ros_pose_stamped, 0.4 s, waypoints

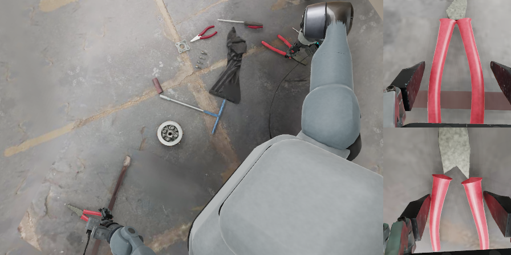R 194 -701 17, 10 0 -99, -4 100 0, 63. L 354 429 29, 55 27 -79, 40 -92 -3, 74. Camera 156 46 1332, 11 -13 -98, -76 -65 0
right_pose: {position: {x: 0.1945, y: -0.7006, z: 0.0170}, orientation: {x: -0.019, y: 0.999, z: 0.001, w: 0.051}}
right_gripper: {position: 0.0629}
left_pose: {position: {x: 0.3537, y: 0.4289, z: 0.0292}, orientation: {x: -0.927, y: -0.189, z: -0.313, w: 0.080}}
left_gripper: {position: 0.0743}

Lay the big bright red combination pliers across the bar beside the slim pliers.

right_pose: {position: {x: 0.1935, y: -0.7006, z: 0.0195}, orientation: {x: -0.019, y: 0.999, z: 0.002, w: 0.051}}
right_gripper: {position: 0.0222}
left_pose: {position: {x: 0.3499, y: 0.4281, z: 0.0441}, orientation: {x: -0.930, y: -0.188, z: -0.306, w: 0.081}}
left_gripper: {position: 0.0758}
